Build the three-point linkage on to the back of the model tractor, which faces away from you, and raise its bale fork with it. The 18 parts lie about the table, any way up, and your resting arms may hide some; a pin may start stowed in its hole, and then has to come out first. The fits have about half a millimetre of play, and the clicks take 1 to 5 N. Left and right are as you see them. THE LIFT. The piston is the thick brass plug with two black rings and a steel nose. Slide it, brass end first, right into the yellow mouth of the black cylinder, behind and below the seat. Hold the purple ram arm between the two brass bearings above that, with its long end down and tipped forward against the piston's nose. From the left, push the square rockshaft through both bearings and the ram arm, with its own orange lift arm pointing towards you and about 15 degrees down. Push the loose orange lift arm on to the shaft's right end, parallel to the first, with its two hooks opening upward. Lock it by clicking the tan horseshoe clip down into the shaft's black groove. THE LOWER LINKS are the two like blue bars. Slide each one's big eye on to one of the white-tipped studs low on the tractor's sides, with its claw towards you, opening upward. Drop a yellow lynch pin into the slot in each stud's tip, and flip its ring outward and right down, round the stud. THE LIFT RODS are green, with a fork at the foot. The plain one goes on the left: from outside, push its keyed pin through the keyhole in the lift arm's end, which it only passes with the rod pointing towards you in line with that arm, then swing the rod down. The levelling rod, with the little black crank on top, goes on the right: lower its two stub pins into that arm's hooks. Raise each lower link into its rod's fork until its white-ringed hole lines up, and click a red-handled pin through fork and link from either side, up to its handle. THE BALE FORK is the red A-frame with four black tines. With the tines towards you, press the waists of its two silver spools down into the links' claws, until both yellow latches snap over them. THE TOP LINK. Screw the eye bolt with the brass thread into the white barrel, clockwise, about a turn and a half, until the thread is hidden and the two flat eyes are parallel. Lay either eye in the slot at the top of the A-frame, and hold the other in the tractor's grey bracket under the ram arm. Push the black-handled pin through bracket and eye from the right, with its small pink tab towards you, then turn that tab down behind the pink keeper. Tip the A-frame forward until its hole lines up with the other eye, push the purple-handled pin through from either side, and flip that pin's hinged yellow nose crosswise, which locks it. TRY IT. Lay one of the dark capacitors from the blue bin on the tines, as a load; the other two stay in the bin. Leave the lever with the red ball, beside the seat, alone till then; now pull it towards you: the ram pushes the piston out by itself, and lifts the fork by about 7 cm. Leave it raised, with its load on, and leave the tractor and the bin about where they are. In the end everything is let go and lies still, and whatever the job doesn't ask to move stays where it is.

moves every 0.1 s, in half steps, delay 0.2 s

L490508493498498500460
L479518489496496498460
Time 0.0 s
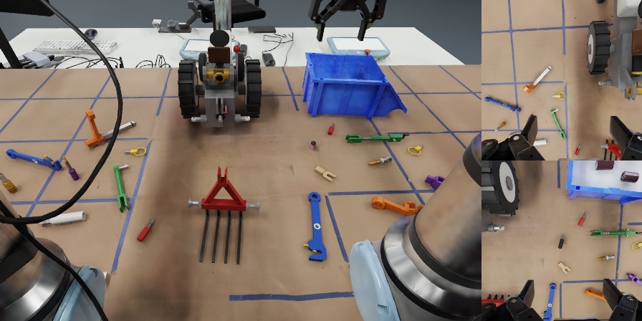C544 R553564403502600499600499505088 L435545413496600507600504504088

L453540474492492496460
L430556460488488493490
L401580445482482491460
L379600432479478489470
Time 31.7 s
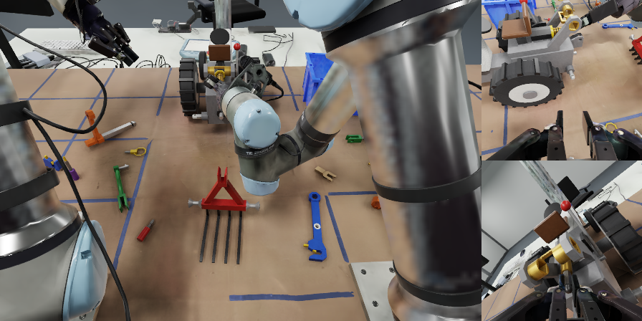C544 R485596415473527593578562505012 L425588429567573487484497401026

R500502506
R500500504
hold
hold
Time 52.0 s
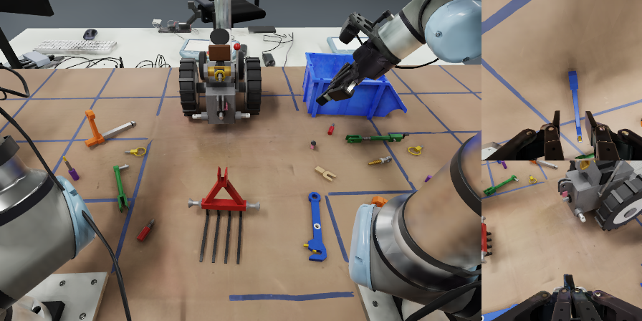C544 R545592389445582519532500595000 L345625372544588484539498592033

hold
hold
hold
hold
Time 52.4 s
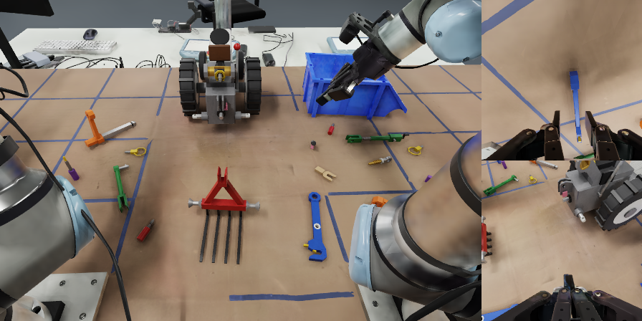C544 R545592389445582519532500595000 L345625372544588485538497593033

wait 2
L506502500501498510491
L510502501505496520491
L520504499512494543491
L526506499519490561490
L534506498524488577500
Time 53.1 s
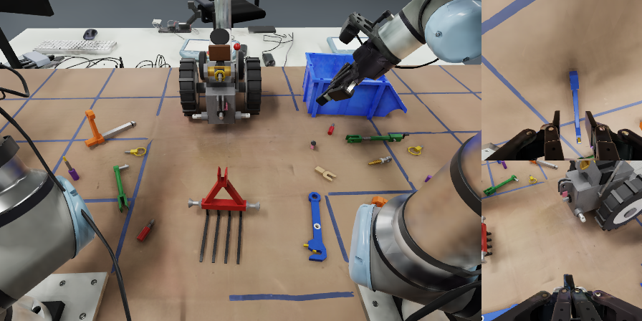C544 R545592389445582519532500595000 L345625372541590486537498593030

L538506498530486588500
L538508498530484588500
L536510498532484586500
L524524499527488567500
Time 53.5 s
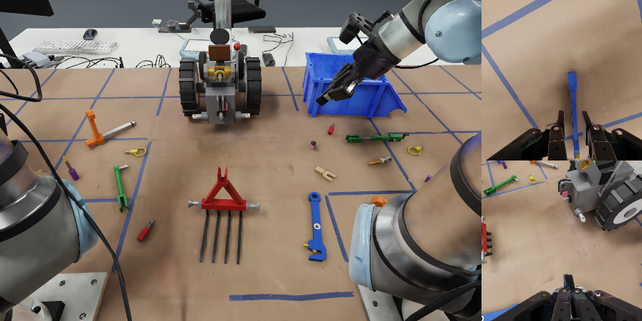C544 R545592389445582519532500595000 L349626372513599495533500594024

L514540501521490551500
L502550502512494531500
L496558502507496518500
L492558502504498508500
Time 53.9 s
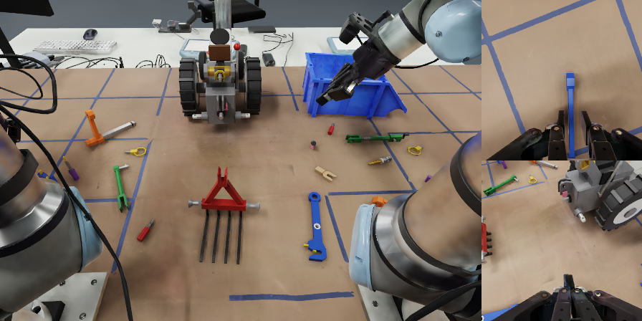C544 R545592389445582519532500595000 L352630372481598507528498596024

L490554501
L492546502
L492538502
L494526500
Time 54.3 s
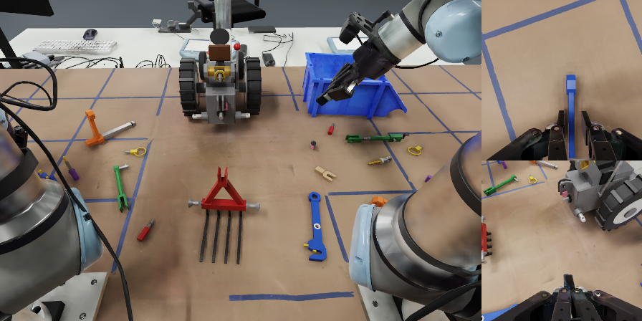C544 R545592389445582519532500595000 L351635372477597509528498596024

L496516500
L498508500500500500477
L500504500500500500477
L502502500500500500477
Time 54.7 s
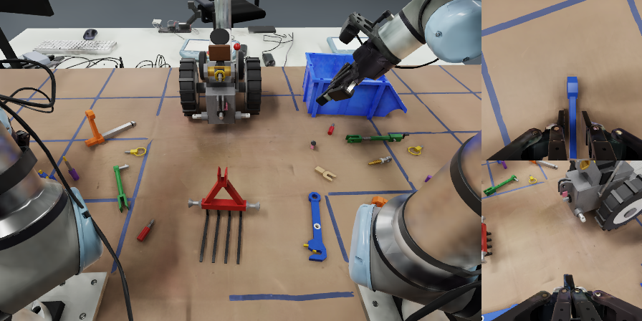C544 R545592389445582519532500595000 L350639373477597509527498596024

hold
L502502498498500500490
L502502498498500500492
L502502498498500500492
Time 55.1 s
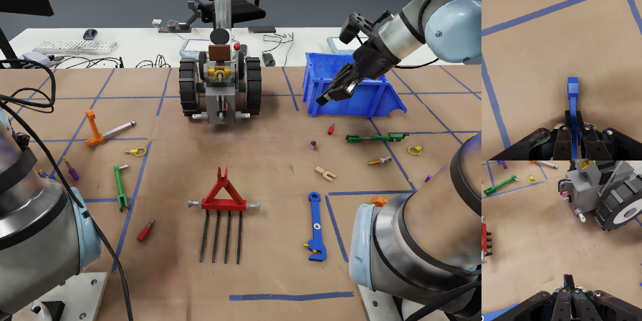C544 R545592389445582519532500595000 L350639373477597509527498596008

L500502498500500500492
hold
hold
L500494498
L500486498
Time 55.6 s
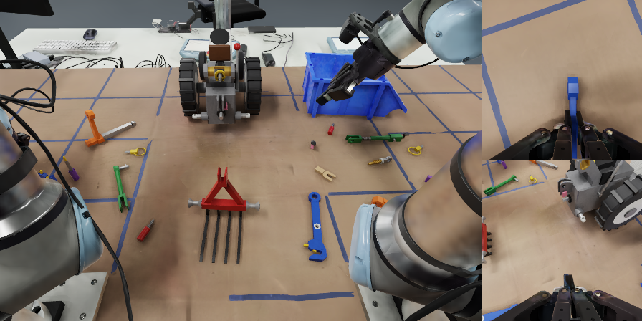C544 R545592389445582519532500595000 L350639373477597509527498596008

L504466498
L506446500500502500492
L526424501502510500492
L546406502502516500492
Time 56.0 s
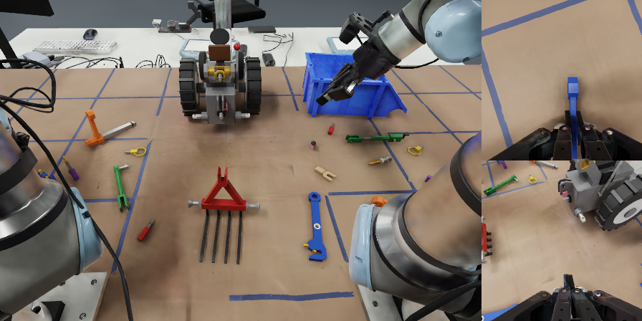C544 R545592389445582519532500595000 L350638372477597509527498596008

L582396502506528500492
L612392502508538500492
L642402507510548501492
L664412512512556501492
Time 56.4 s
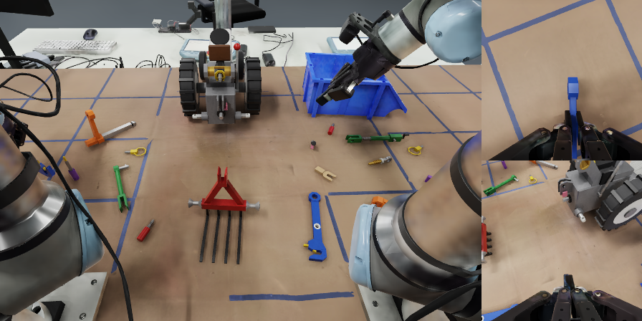C544 R545592389445582519532500595000 L355628372478597511533497594008

L677438527512560503492
L686460540514562505492
L691486554514562505492
L695506566516562507492
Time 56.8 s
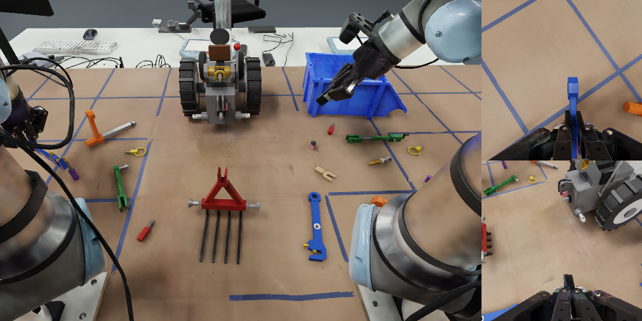C544 R545592389445582519532500595000 L374617374481596520553493585008

L698518574516562509492
L700528578515562511492
L700532580517562511492
L700534582517562513492
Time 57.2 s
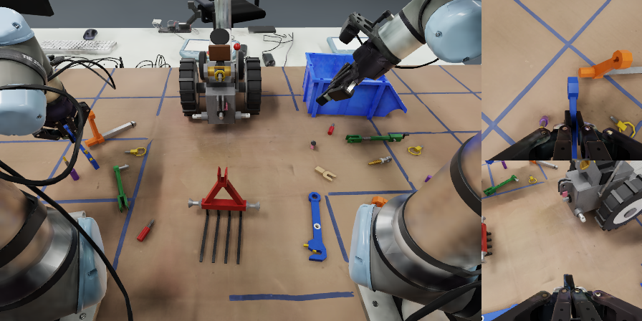C544 R545592389445582519532500595000 L397617382485594530573490568008

L700534584519562515492
L700534584519560517492
L700534584521560517492
L700536584521558519492
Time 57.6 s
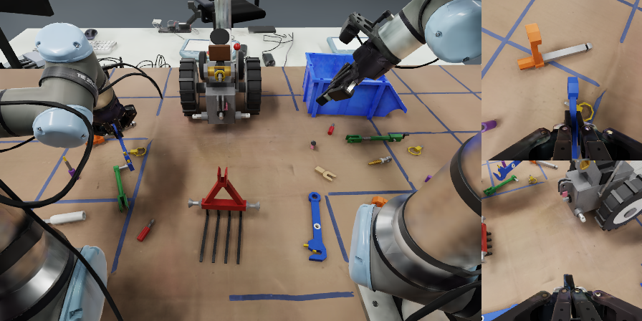C544 R545592389445582519532500595000 L421621392489591540588490546008

L686532578519554519492
L670530573519550519492
L637524557515540515492
L608518546511530513492
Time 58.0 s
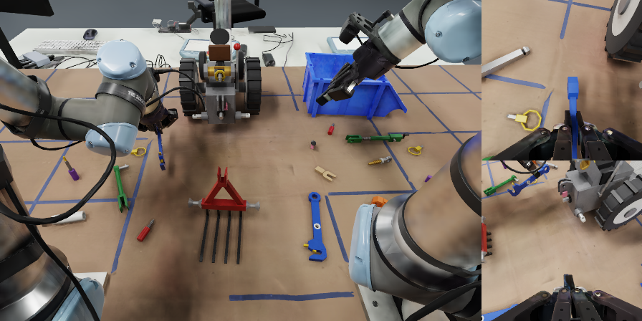C544 R545592389445582519532500595000 L444625402493586550597495522008

L571512530508520508492
L543506518506512504492
L523504511504506502492
L512500507
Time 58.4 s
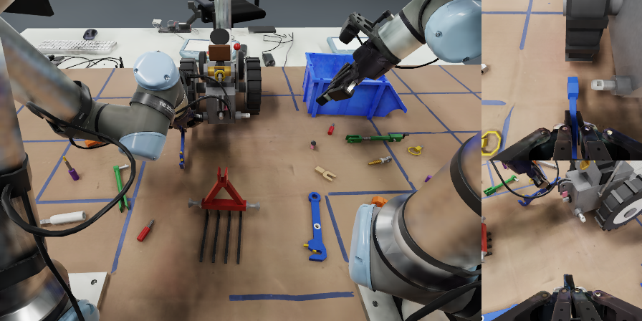C544 R545592389445582519532500595000 L458628408496583555600499508008

L506500504
hold
hold
hold
